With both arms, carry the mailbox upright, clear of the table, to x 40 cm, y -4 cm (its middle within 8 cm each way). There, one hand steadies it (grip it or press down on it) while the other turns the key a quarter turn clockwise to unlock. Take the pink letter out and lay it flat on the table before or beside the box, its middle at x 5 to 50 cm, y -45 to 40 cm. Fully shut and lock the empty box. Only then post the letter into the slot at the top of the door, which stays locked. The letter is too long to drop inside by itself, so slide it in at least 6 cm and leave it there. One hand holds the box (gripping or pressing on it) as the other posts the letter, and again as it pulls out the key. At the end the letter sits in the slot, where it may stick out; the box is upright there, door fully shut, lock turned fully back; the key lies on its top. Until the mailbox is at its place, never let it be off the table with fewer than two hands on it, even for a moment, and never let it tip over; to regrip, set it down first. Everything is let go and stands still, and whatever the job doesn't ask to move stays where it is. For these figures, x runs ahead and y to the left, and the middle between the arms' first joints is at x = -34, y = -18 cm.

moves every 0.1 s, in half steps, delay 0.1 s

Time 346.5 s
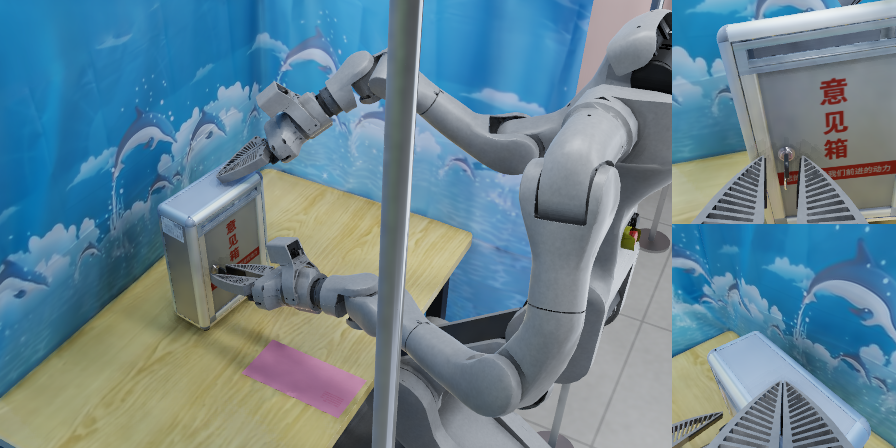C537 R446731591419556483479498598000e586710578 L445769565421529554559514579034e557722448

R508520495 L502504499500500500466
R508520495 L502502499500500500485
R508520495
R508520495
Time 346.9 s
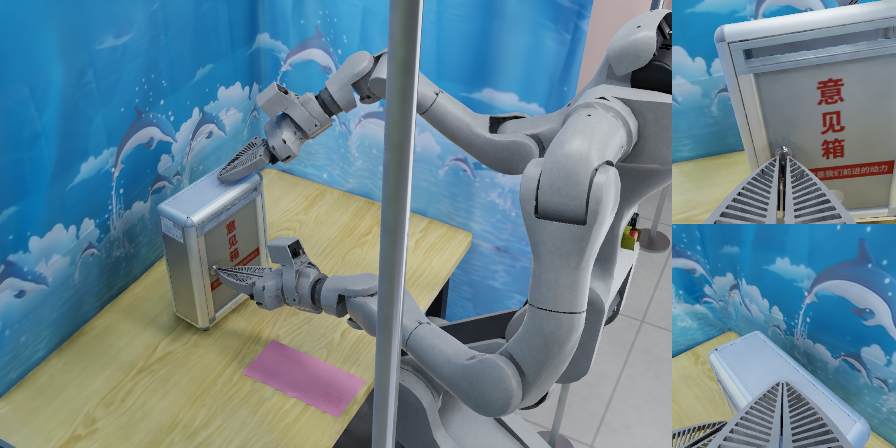C537 R446731591419556483478499598000e586710578 L445770565421529554559514579004e557722448

R510520496
R510520496
R508520495 L499500498
R507520496 L497502502
R508520497 L493502504
R508520497 L495502503
R510520496
R510520496
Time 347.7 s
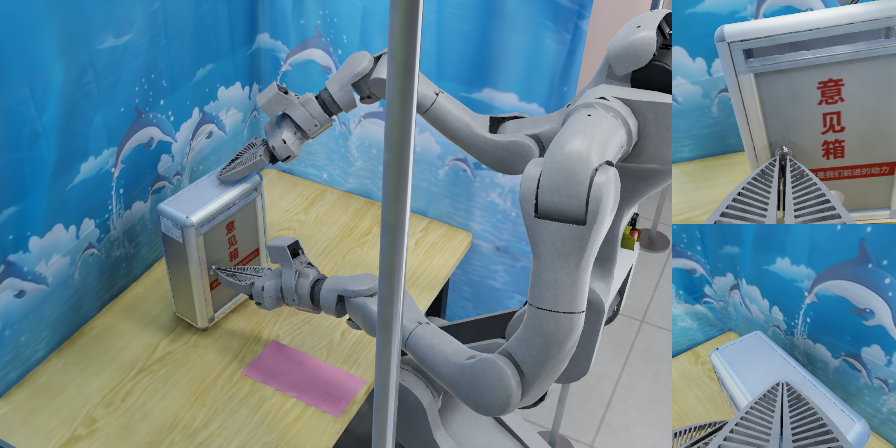C537 R446731591419556483478499598000e586710578 L445770566421529554559514580004e557723448

R508520497
R508520497
R510520496
R510520496
R508520497
R508520497 L499502503521500484496
R510520496 L499502503543500468496
R510520496 L501500502552500462496
R510520496 L504500502552500462496
R510520496 L504500502550500463496
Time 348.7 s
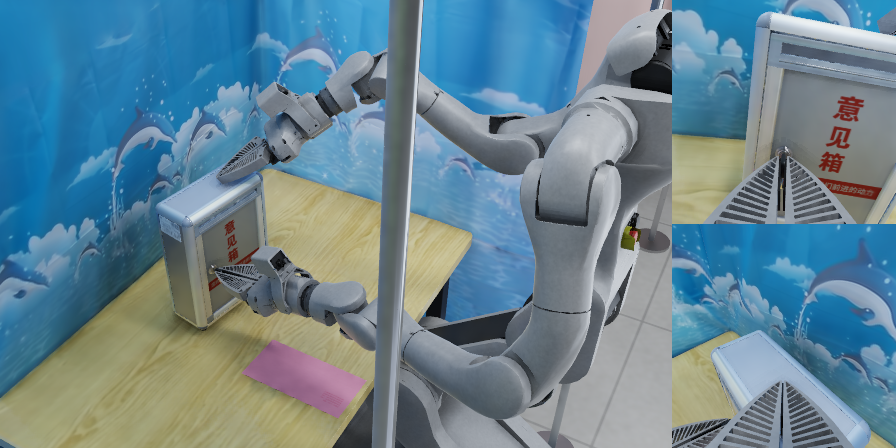C537 R446731591419556483478499598000e586710578 L444770566428528563557472577004e560723448

R510520496 L502500503550500463496
R510520496 L502500503552500462496
R510520496 L502500503552500462496
R510520496 L502500506550500463496
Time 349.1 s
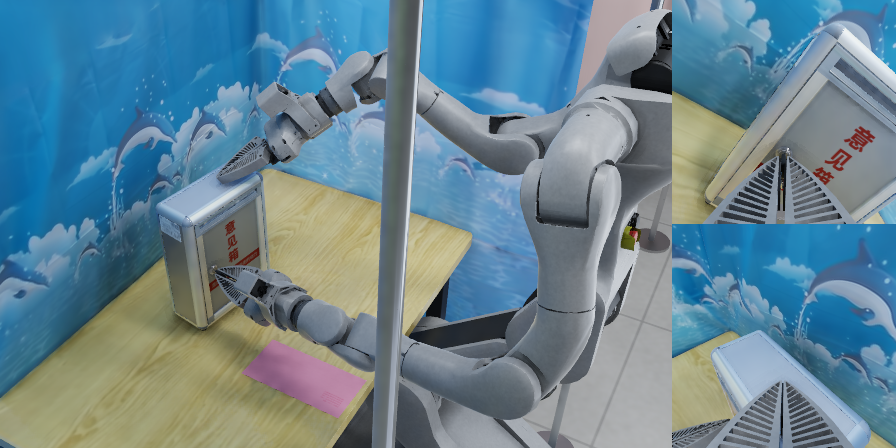C537 R446731591419556483478499598000e586710578 L445770565434522572546436562004e563725449

R510520496 L502498506549502462496
R510520496 L502498506551502461496
R510520496 L502498506552502462496
R510520496 L500498507552500462496
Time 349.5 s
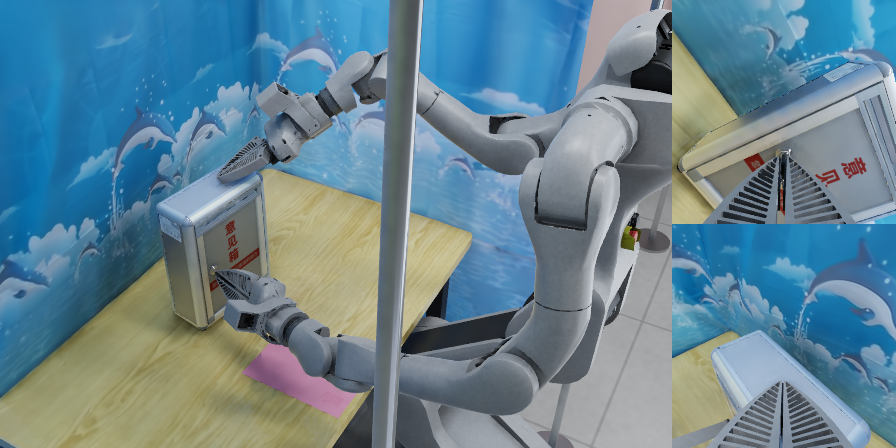C537 R446731591419556483478499598000e586710578 L445770565439510579521406528004e562726453

R510520496 L500496507552500462496
R510520496 L500496507552500462496
R510520496 L500496507552502462496
R510520496 L500494507552502462496
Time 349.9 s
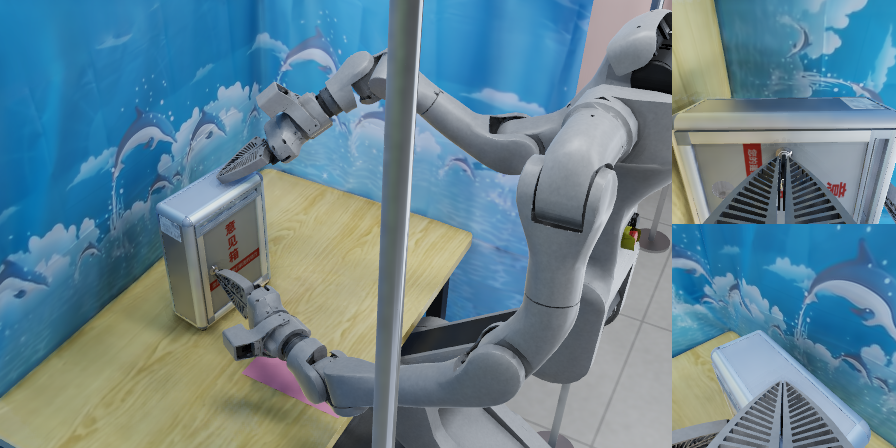C537 R446731591419556483478499598000e586711578 L445771565440497580494401492004e557726459

R510520496 L500494507552500462496
R510520496 L500494507531500478496
R508520497 L498494508510502496496
R508520497 L499494506
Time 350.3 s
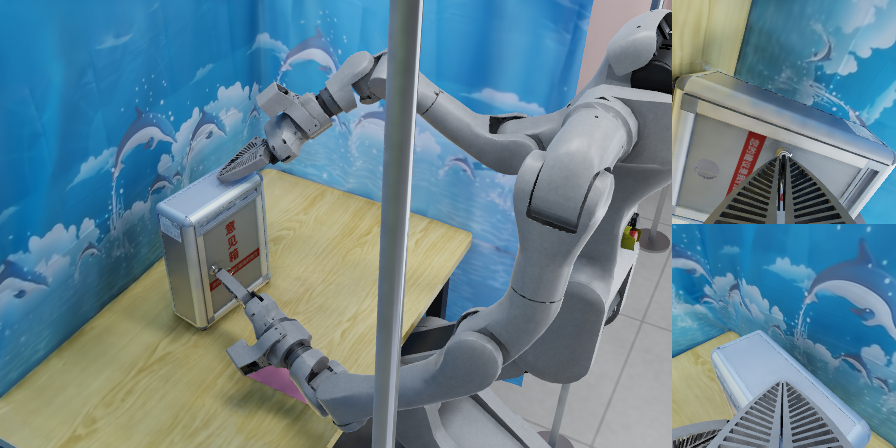C537 R446731591419556483478499598000e586711578 L445771566439489578478407470004e552726463

R510520496 L500494504e503502505
R510520496 L500494504e508504505
R508520497 L502494506
R508520497 L500494504
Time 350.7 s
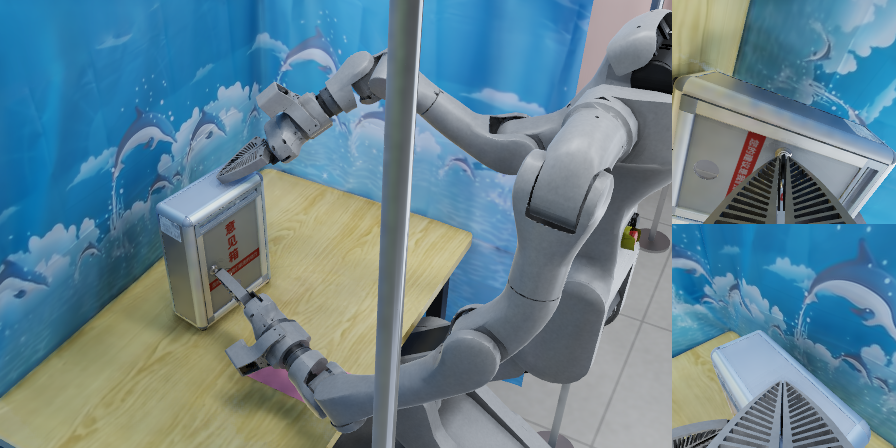C537 R446731591419556483478499598000e586711578 L445770566439489579479407470004e552726464

R510520496 L500494504
R510520496 L500494504
R510520496 L502494503502500499540
R508520495 L503496501502500499540
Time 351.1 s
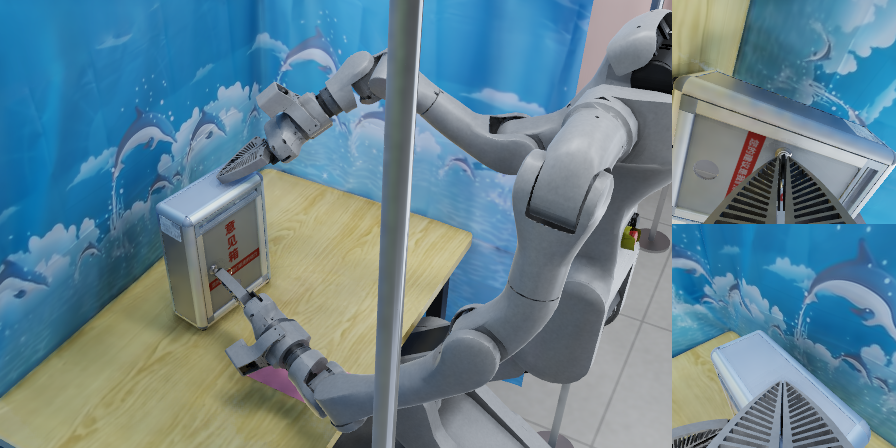C537 R446731591419556483478499598000e586711578 L445770566439489579479407470015e552726464

R508520495 L513498487502500499535
R508520497 L519502474500500500512
R508520497 L535508459497500499505
R508520495 L546510445
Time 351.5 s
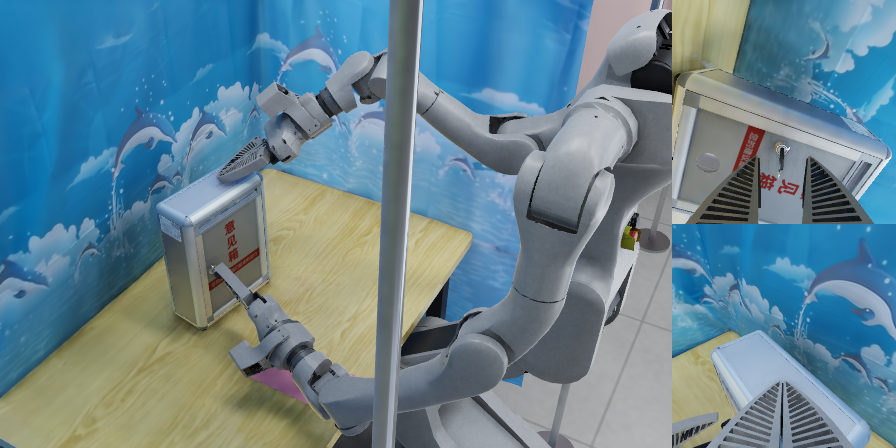C537 R446731591419556483478499598000e586711578 L448770562440489579479407470048e559727461

R508520495 L565512435491498496540
R510520496 L579514431482498495540
R510520496 L595516426479500492529
R507520496 L596518420476498492511
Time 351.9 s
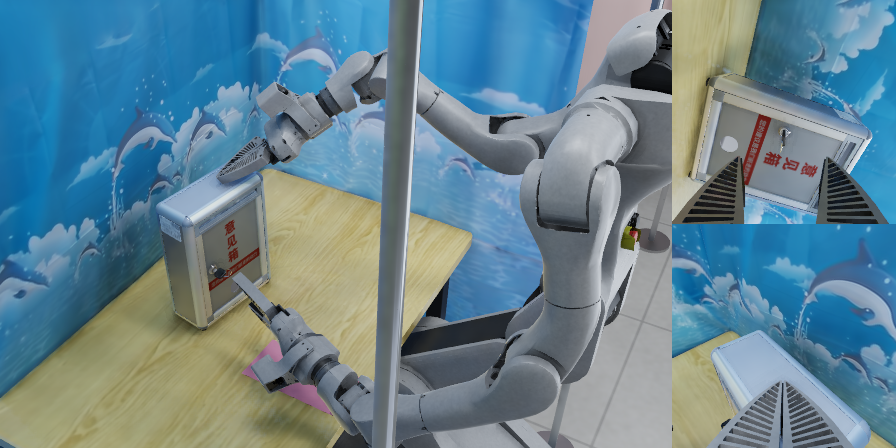C537 R446731591419556483478499598000e586711578 L462771550439498580476405479090e578727451

R508520495 L598518419474498493505
R510520496 L598516419474498493500
R508520497 L597516417476498492500
R508520495 L597516417476496492500
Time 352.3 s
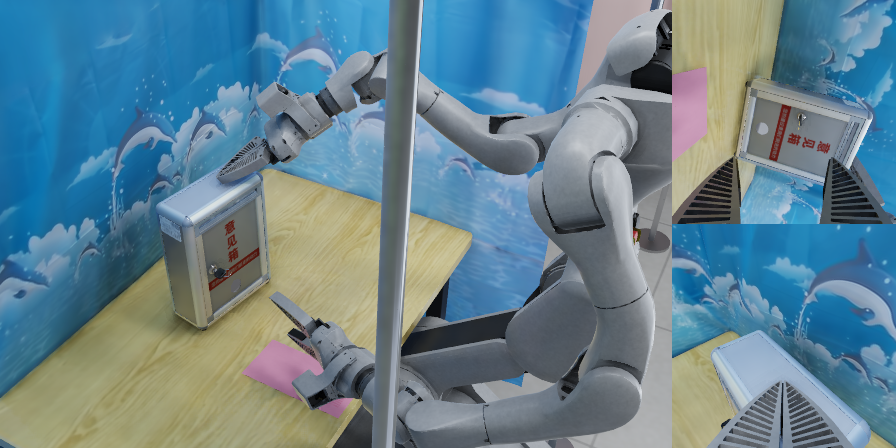C537 R446731591419556483478499598000e586711578 L482773535440514578472404496093e601719440

R508520495 L597516417474496493500
R508520497 L597514417473498491500
R508520497 L594518417473498491500
R508520495 L592516418474498493500
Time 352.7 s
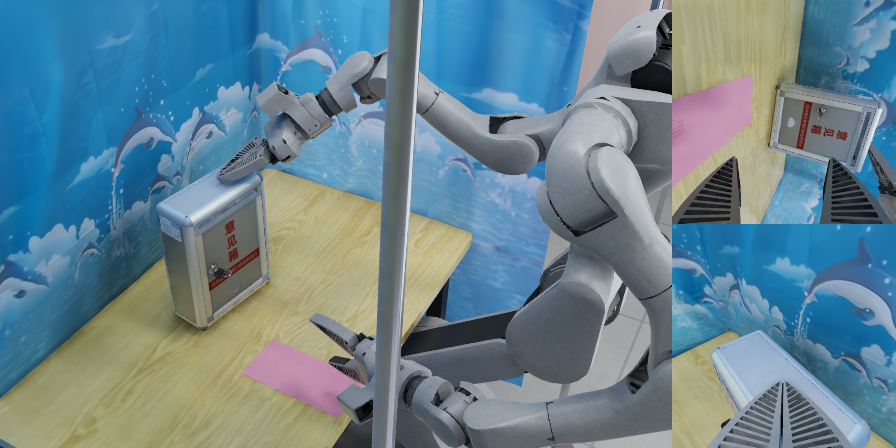C537 R446731591419556483478499598000e586711578 L500775520440530574467406512093e620707434

R508520495 L583532426477498493500
R510520496 L574544434480498491500
R510520496 L557560448486498492500
R507520496 L544574458491498494500
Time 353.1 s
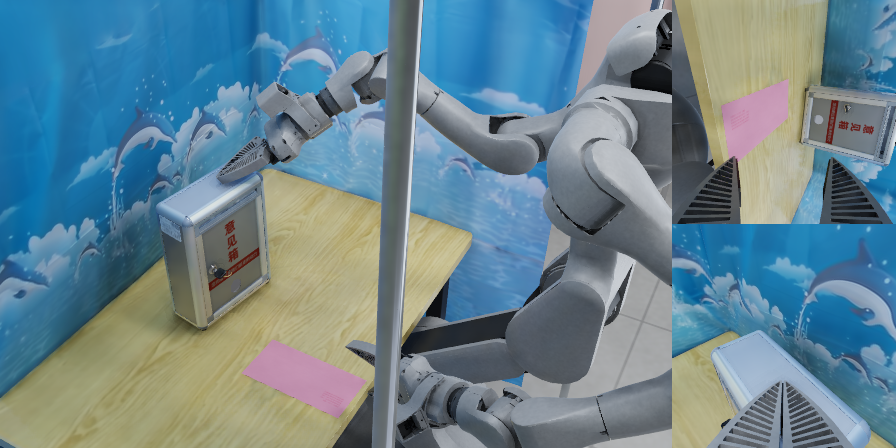C537 R446731591419556483478499598000e586711578 L516783509442543569463410524093e630697431

R507520496 L538586467493498493500
R510520496 L533588470493498493500e482508490
R510520496 L512550481e485506488
R508520495 L498516485
